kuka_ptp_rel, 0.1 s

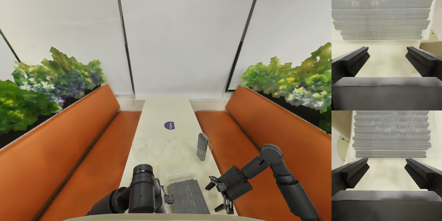R joints -75 64 85 -117 66 116 -65, 350 -221 43, -9 48 -87, 98 19 1, 75. L joints -102 -115 165 -105 -7 120 -2, 305 0 39, 3 -20 -98, -98 -19 1, 76. Torso joints 83. Base. Camera 112 2 697, 85 0 -53, 1 -100 0

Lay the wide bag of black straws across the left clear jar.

R: PTP_REL {A1 -1.18, A2 0.00, A3 -0.52, A4 0.92, A5 -1.11, A6 -1.72, A7 -1.54}
R: GRIP(77.5)
L: PTP_REL {A1 0.72, A2 0.69, A3 0.00, A4 1.13, A5 0.67, A6 -1.88, A7 0.61}
L: GRIP(77.6)
